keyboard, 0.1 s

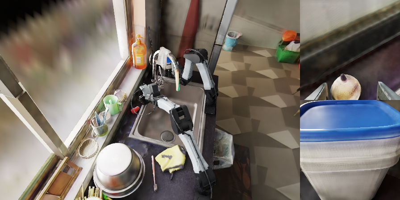R 180 937 1225, -27 19 94, 96 -1 27, 98. L -59 943 889, -57 56 60, 73 0 69, 48. Camera 982, 0 74 68, 100 0 0

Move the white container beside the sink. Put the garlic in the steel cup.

R> a2 w5 i1 L> a1 f2 w2
